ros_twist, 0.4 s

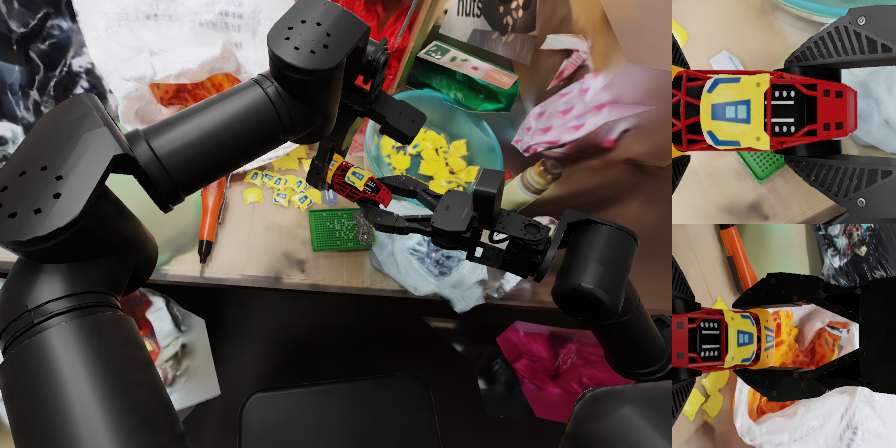R 441 20 169, 52 74 -43, 82 -58 0, 54. L 494 98 163, 0 0 -100, -82 57 0, 57. Camera 146 199 704, 41 -18 -90, -8 -98 16

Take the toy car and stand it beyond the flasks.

right_twist: {linear: {x: -0.001, y: 0.001, z: -0.001}, angular: {x: -0.01, y: 0.00, z: -0.01}}
right_gripper: {position: 0.045}
left_twist: {linear: {x: 0.000, y: 0.000, z: 0.000}, angular: {x: 0.00, y: 0.00, z: 0.00}}
left_gripper: {position: 0.085}
